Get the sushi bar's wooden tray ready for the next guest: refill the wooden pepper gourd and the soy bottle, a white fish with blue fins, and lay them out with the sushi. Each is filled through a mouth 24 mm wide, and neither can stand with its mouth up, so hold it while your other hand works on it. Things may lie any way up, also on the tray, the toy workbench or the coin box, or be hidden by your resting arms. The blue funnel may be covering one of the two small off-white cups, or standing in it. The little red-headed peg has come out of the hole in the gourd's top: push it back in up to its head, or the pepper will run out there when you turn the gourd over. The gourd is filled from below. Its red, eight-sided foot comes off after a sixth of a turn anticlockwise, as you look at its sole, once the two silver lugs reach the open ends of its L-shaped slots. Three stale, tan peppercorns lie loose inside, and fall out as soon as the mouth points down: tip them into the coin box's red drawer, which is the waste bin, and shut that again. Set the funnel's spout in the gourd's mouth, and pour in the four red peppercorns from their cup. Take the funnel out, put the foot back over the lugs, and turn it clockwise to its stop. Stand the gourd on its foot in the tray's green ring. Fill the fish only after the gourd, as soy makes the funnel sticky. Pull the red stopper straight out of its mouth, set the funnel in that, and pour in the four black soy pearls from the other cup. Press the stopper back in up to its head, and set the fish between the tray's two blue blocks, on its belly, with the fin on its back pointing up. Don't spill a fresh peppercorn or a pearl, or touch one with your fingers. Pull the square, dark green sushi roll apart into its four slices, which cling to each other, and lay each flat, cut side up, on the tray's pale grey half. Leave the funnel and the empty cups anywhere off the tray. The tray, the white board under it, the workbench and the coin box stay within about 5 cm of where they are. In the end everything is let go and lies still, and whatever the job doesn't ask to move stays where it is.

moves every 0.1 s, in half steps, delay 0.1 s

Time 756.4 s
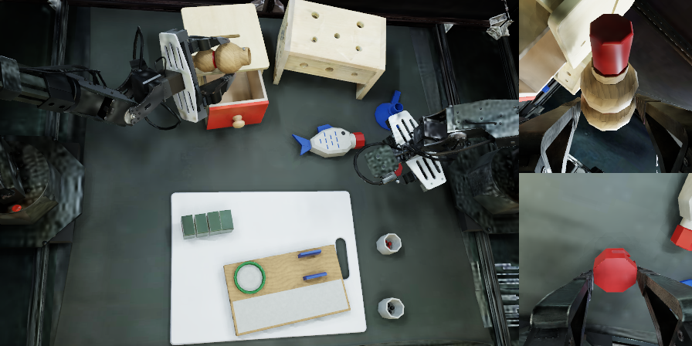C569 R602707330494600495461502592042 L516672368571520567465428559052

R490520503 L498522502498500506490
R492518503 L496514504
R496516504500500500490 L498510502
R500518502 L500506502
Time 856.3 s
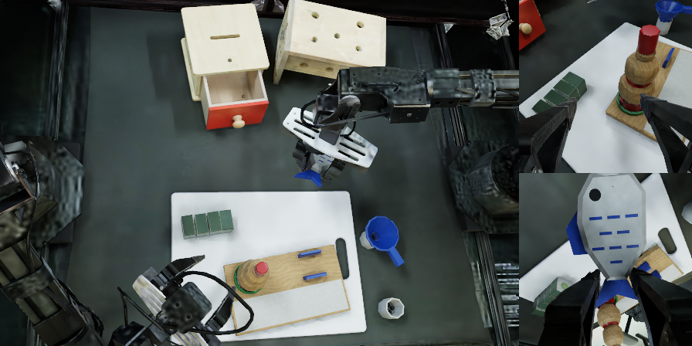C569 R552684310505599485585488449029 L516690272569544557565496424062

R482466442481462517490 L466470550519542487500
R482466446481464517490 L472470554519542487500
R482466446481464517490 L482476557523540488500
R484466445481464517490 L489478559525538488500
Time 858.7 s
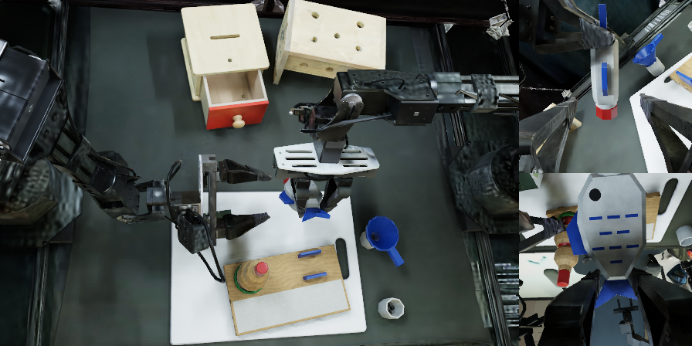C569 R548671291498591459600503502029 L536684300600506505500565424062

L518506503
L512508503
L506508502
L502508500
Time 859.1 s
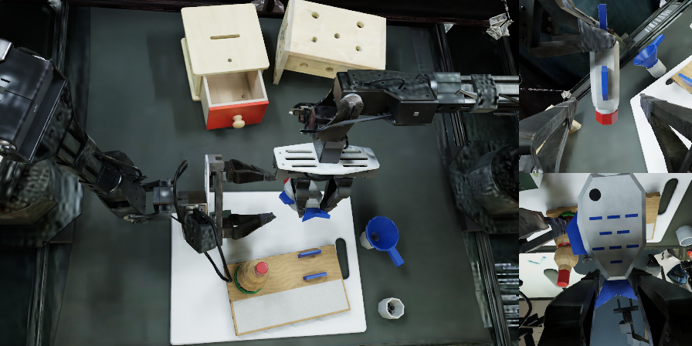C569 R548671291498591459600503502029 L538684300600506505500565424062

L502508500
L504508502
L502506502
hold
hold
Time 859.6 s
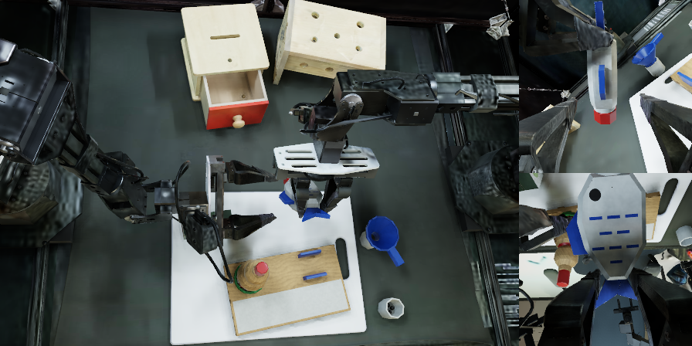C569 R548671291498591459600503502029 L538685300600507505500565424062

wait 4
L518494503498500504500
L532492504498498506500
L538488507497498508500
L528484504
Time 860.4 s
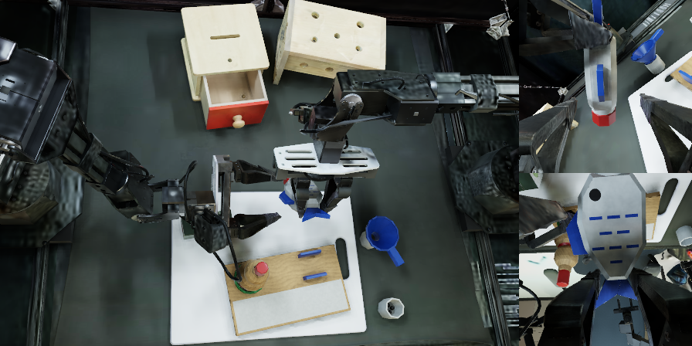C569 R548671291498591459600503502029 L541686300599510506498565424062

L522486502
L520486502
L520488502
L520492502
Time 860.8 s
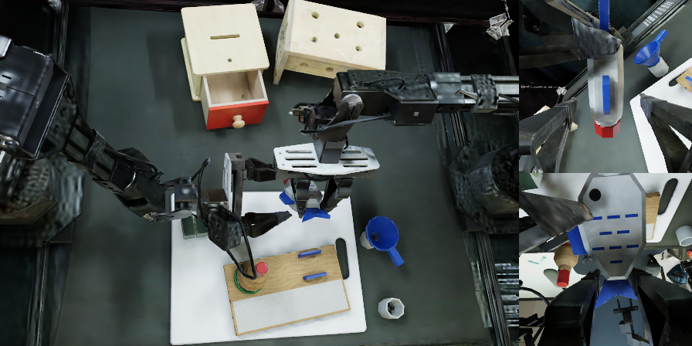C569 R549671291498591459600503502029 L545684301599511507498564423062

L512498501
L512500497
L514498499
L516498499
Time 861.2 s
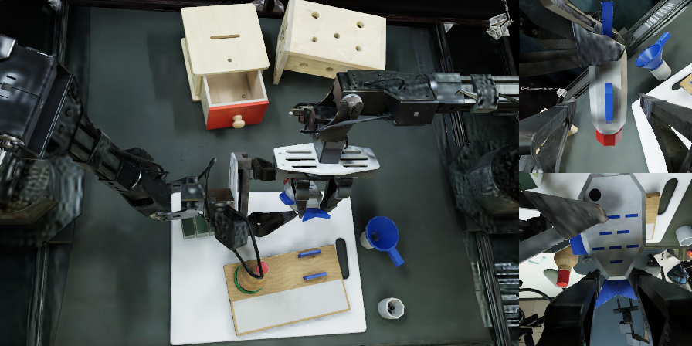C569 R549671291498591459600503502029 L548684301599511507498564423062

L510498501
L504500500
hold
hold
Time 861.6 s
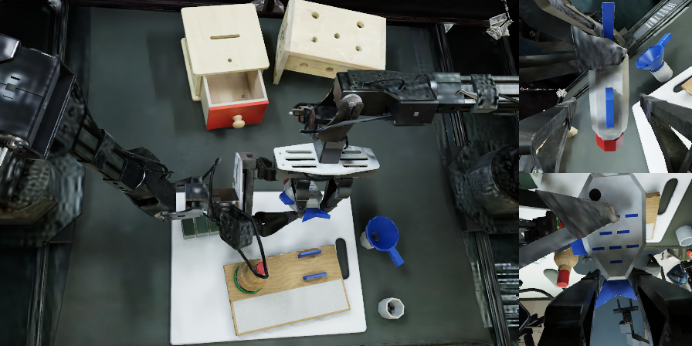C569 R549671291498591459600503502029 L549684301599511507498564423062

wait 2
L502498500500500500460
L502498500500500500460
L500500498500500500474
L500498498500500500490
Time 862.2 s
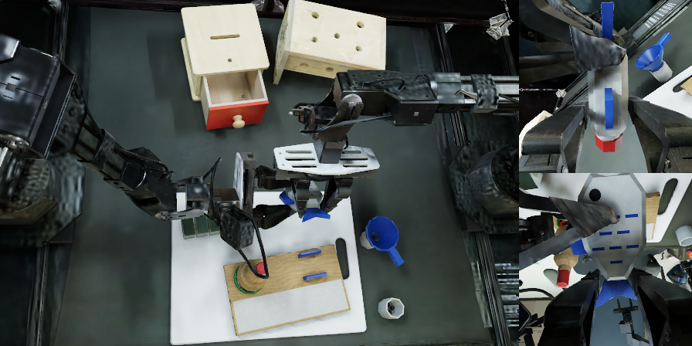C569 R549671291498591459600503502029 L549684301599511506498564423033

L500498500500500500489
L500498500500500500489
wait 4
R500498500500500500527
R500500500500500500527
R500498500500500500519
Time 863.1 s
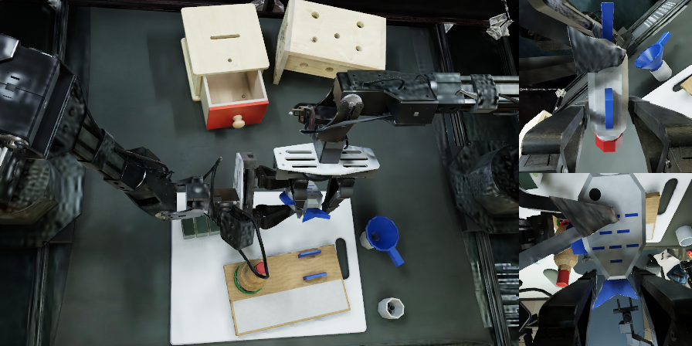C569 R549671291498591459600503502043 L549684301599512506497564423033

L500496498
hold
hold
hold
hold
